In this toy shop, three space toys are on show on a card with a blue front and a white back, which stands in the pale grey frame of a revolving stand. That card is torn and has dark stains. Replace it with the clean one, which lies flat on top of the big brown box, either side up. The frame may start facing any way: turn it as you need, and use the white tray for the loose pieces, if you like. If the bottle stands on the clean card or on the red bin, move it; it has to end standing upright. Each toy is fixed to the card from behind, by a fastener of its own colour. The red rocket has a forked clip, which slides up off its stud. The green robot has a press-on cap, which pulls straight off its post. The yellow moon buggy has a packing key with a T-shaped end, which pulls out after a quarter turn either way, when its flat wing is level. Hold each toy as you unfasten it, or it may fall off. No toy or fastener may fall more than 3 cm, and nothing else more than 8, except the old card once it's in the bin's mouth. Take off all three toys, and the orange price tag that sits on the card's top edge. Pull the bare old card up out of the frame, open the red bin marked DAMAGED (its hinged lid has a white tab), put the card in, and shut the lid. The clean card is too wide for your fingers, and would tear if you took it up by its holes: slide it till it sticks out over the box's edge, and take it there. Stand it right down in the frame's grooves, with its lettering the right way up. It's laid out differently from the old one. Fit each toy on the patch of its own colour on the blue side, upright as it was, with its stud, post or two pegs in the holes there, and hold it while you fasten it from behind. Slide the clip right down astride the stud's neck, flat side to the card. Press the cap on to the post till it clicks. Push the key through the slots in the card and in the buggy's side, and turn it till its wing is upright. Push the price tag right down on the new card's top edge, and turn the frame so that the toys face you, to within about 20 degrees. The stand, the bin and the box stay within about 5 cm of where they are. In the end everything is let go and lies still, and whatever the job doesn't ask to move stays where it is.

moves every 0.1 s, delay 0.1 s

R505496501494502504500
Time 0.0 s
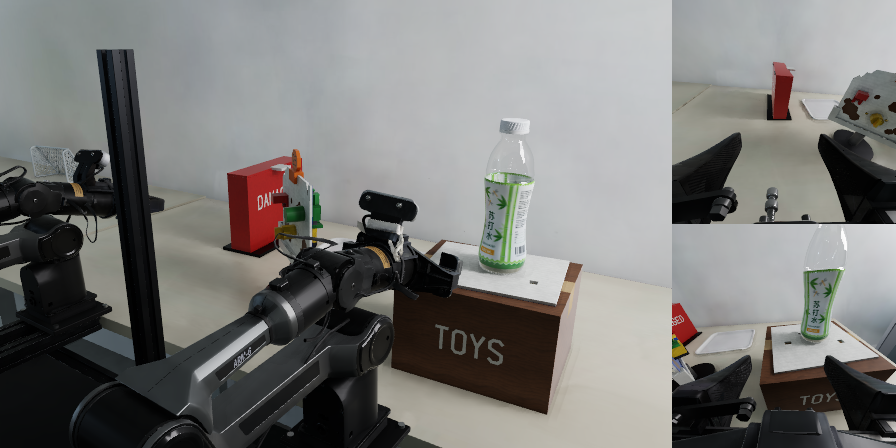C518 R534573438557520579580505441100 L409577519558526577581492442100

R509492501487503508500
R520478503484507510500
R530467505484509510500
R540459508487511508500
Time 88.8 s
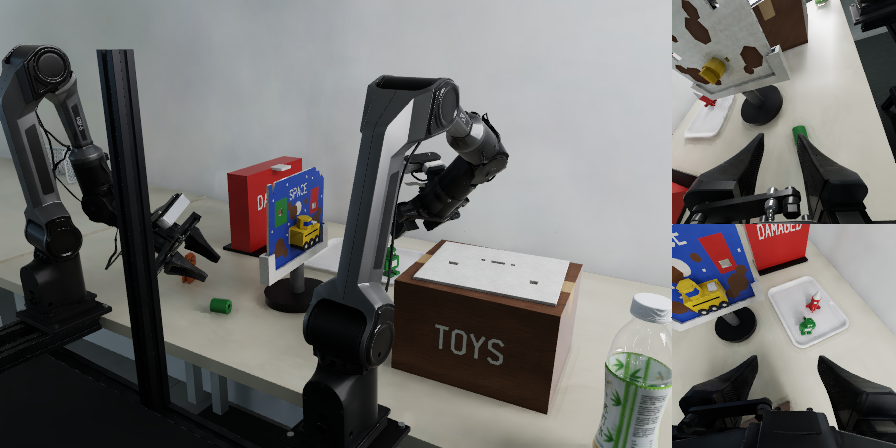C518 R535585500459573554581502559082 L444602495584554494466544417044

R478491475500498503500 L502486501509503494500
R469493477500495503500 L503485502510503493500
R461492475500493503500 L504483503513503492500
R469494481499494503500 L503486501510503494500
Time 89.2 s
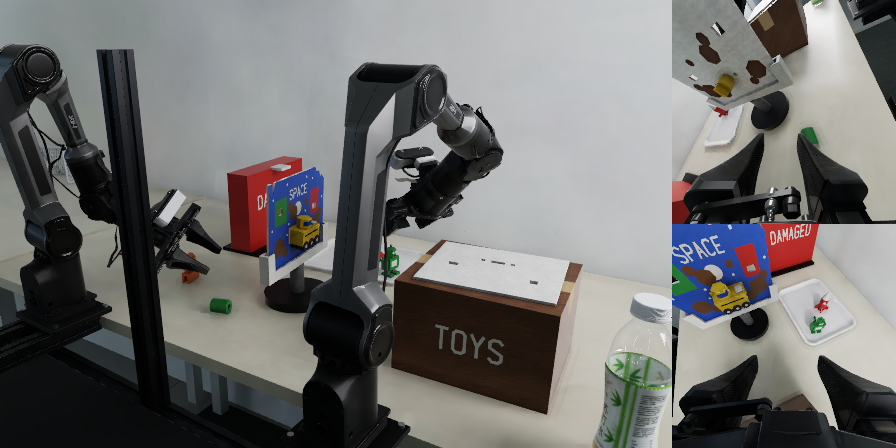C518 R529581493457572554580502560082 L445599496586550497465555424044

R465497489499491503500 L504485502510503494500
R460500495499488503500 L505484503511503493500
R452501498500485503500 L506482504513504492500
R464501497500489503500 L506484503510503493500
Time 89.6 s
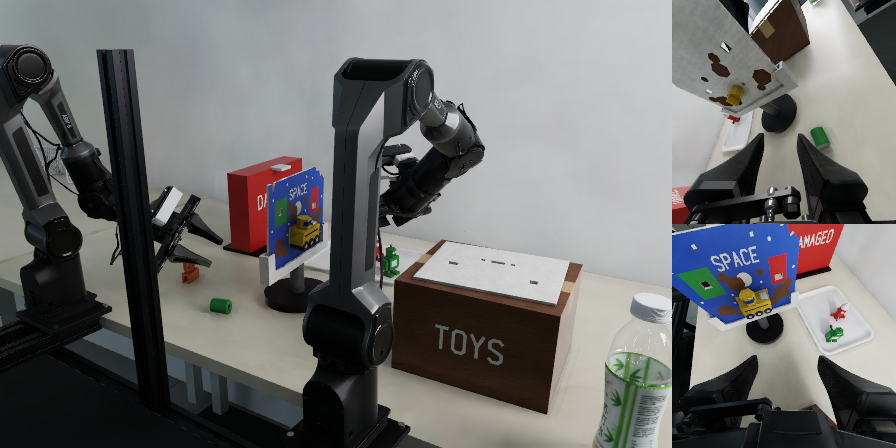C518 R519580491452572550574502568082 L446596497589546500465566433044

R465502501500488502500 L507483504511503493500
R462503505499486502500 L509481506512503493500
R457504510499484502500 L511478507515504492500
R457505515500483502500 L513477507516505492500
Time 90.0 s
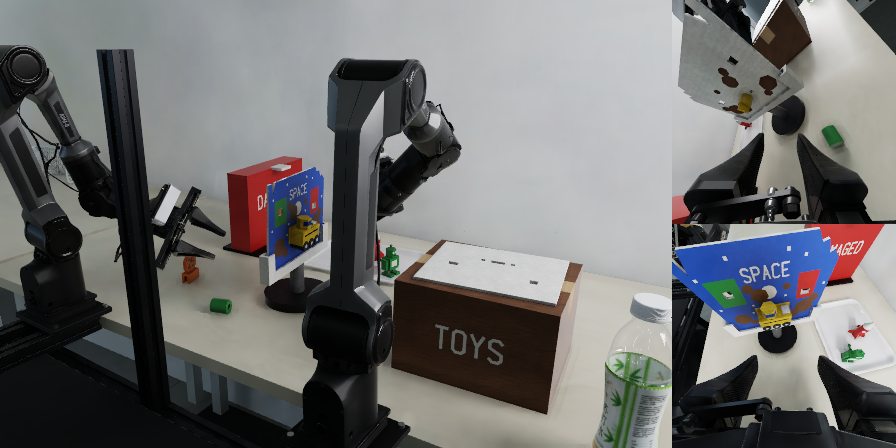C518 R507580493445571544563502577082 L448592499591542502466575443044

R459505518501483503500 L514477507516506492500
R460505519502483503500 L514477506515506492500
R473504511501489503500 L519477508518507491500
R485502503500494502500 L523476509520508491500
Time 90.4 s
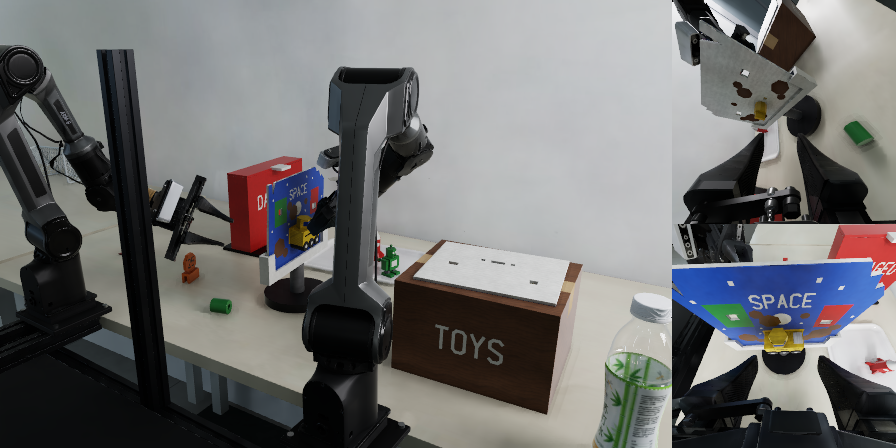C518 R494582500437569535548500588082 L452587502593536503468586459044

R494501498499497502500 L529481510522510492500
R498501497 L531486510520510494500
R498501496 L524491507514508496500
R498500496 L520498505510506497500
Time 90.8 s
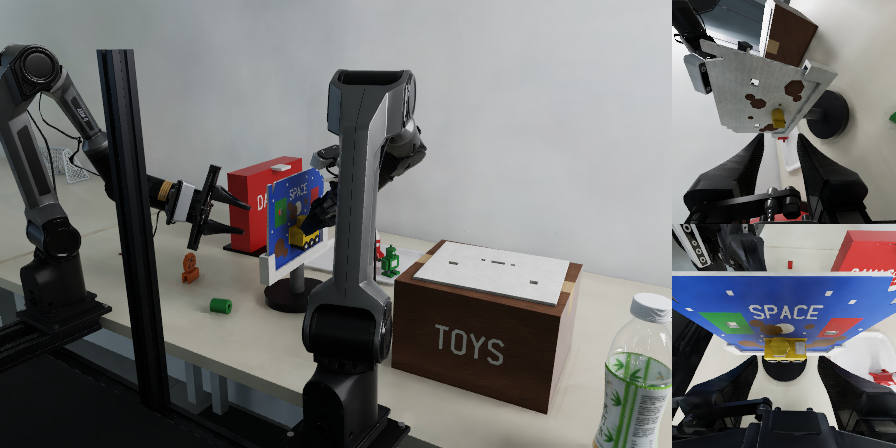C518 R492582501435569533546500589082 L461582505595530500470594484044

R498500497 L517503502507505498500
R499501498 L516505501506505498500
L514503501505504498500
L512501501504503498500
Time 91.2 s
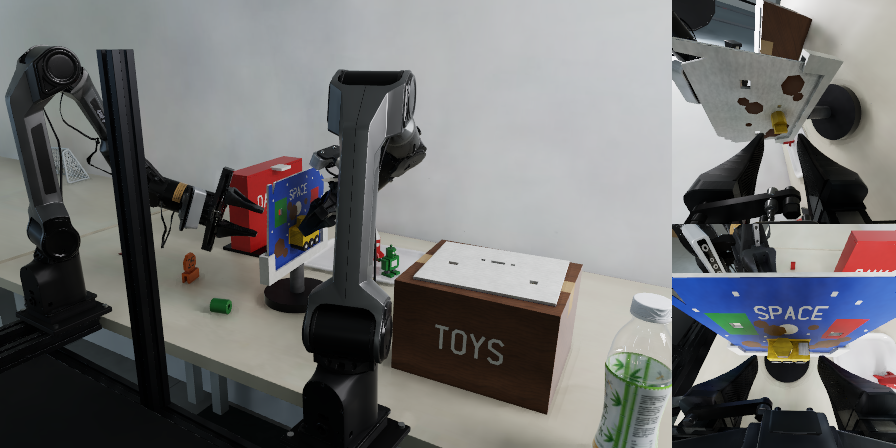C518 R491582500434568532544501590082 L466584507595530497469595494044

L511500501503503498500
L510500501503503498500
L510500501503503498500
L509500500503503498500
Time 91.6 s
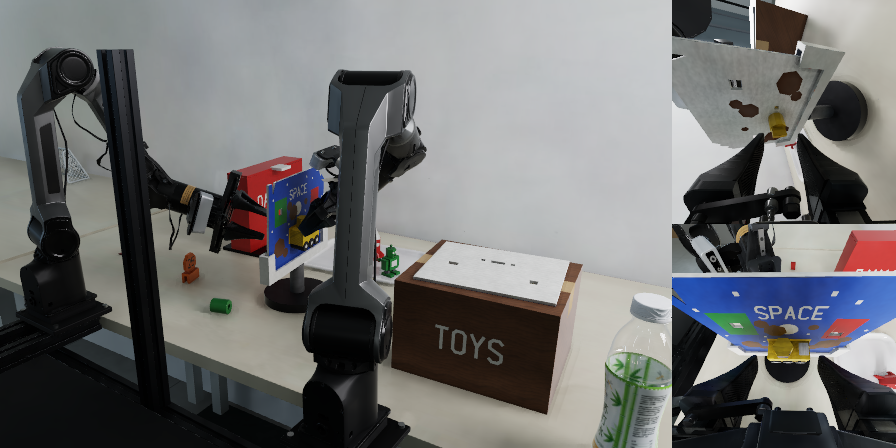C518 R491582500434568532544501590082 L469586507595531495469595499044

L507499499502502498500
L505498499
L503496499
L502496500
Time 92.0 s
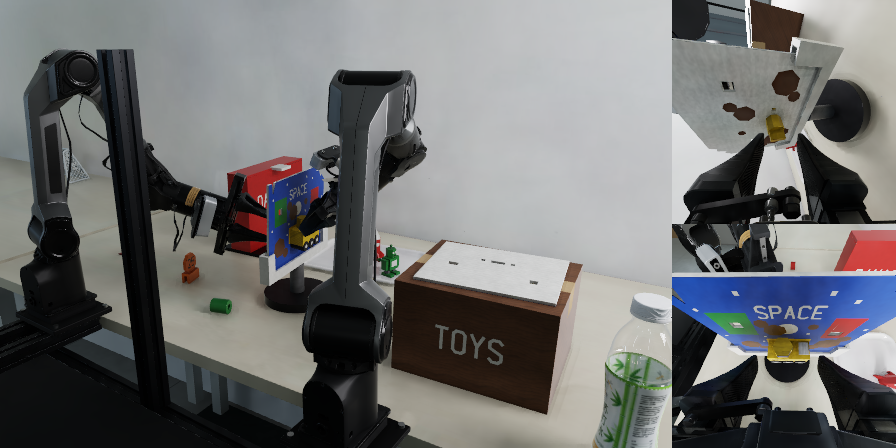C518 R491582500434568532544501590082 L471587508595531494469595502044

L502496500
L502495499
L502496500
L501498500
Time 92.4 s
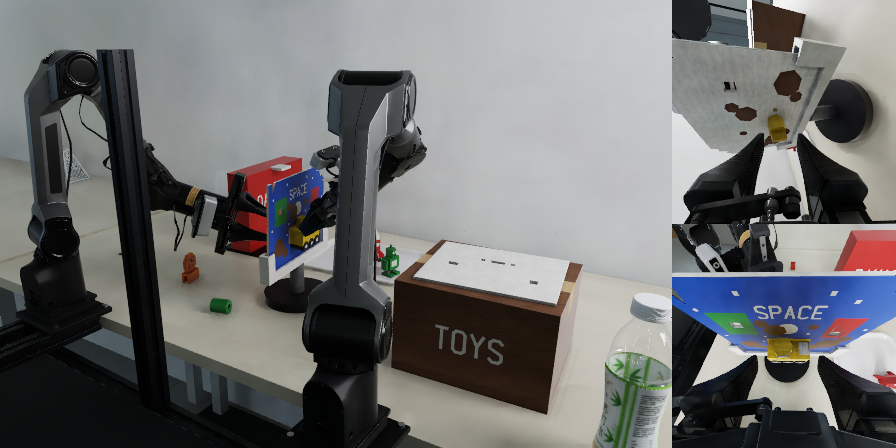C518 R491582500434568532544501590082 L471586507595530494470595502044

hold
hold
hold
hold
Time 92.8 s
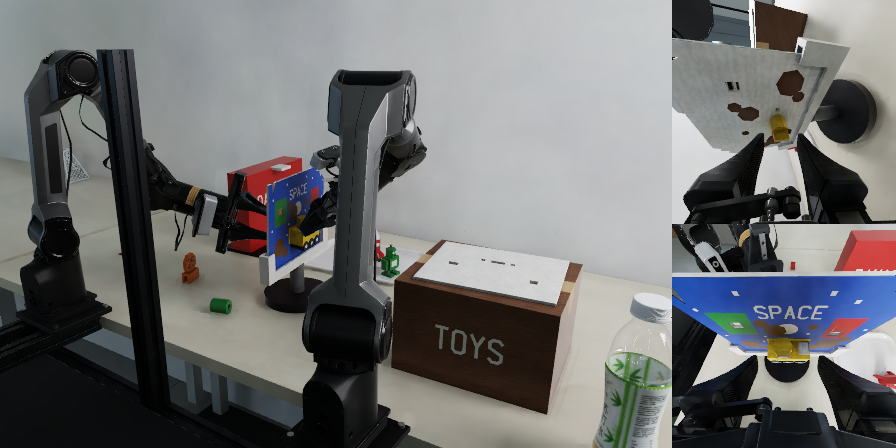C518 R491582500434568532544501590082 L472586507595529494471596502044

R497504502 L508502500499499496500
R494508504500501500500 L513503500499499492500
R494509504 L513502500500499491500
R493510505 L512500500501499494500
R492510505 L511499500501500497500
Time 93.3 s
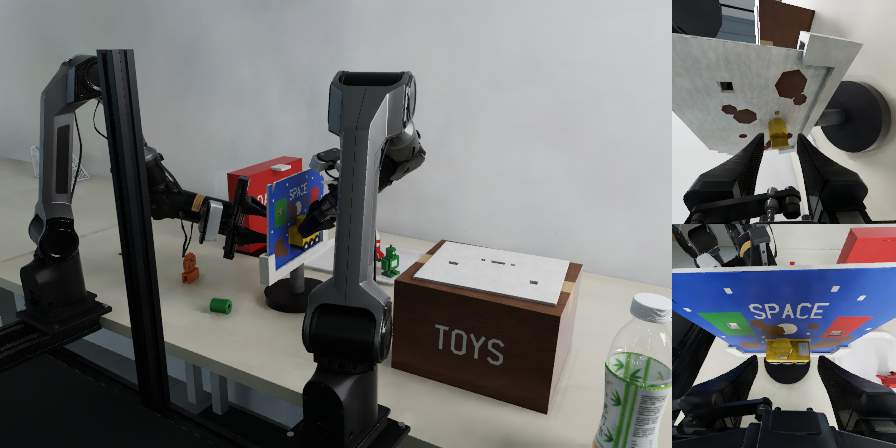C518 R490584500434568532545502589082 L475587507597523495477597501044

R492509506 L511500500
R493509505 L510501500
R494508505 L509502499
R494508505 L508502500
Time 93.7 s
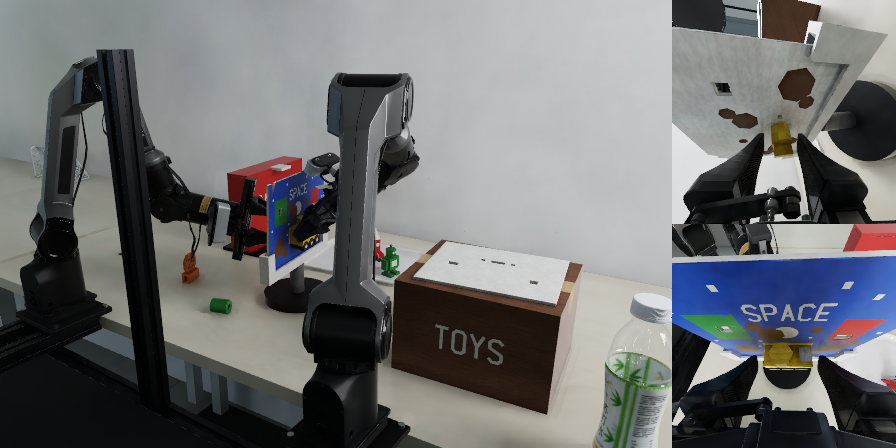C518 R488586502434568532545502589082 L478587507598521494479598501044

R494508504 L507503500
R496506503 L504503500
R497504502 L502503500
R499503502 L500503500
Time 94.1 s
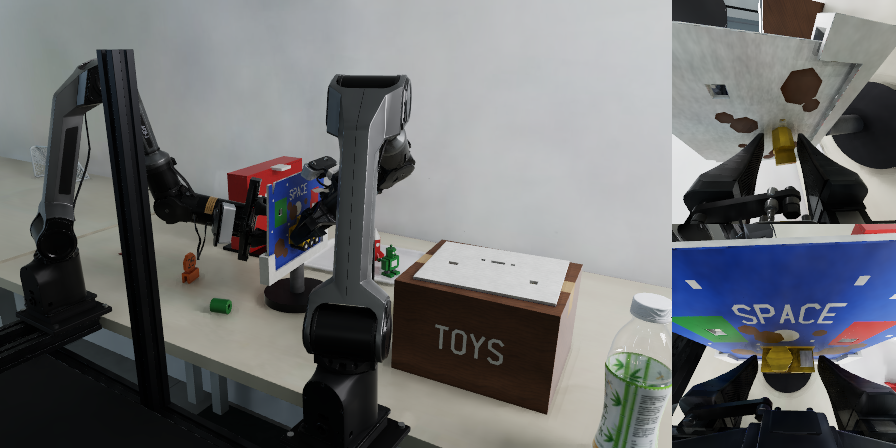C518 R487587502434568532545502589082 L481587507598520494480598501044

R499503501 L500503501
R499503501 L499503501
R499502501 L499503501
R499502501 L499503500
